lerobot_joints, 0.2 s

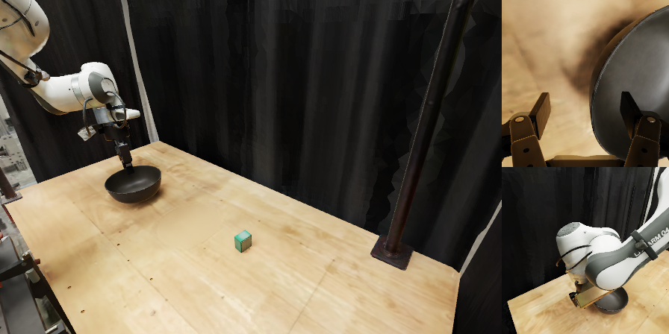R joints 26 45 12 -95 -24 125 61, 526 342 56, -4 -26 -96, -17 -95 26, 68. Camera 296 -504 489, 61 63 -49, 71 -70 -2
{"j1.pos": 25.9, "j2.pos": 44.7, "j3.pos": 12.3, "j4.pos": -94.5, "j5.pos": -23.9, "j6.pos": 124.6, "j7.pos": 60.7, "grip.pos": 78}

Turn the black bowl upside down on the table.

{"j1.pos": 25.8, "j2.pos": 44.6, "j3.pos": 12.0, "j4.pos": -95.9, "j5.pos": -24.3, "j6.pos": 126.1, "j7.pos": 61.2, "grip.pos": 77}
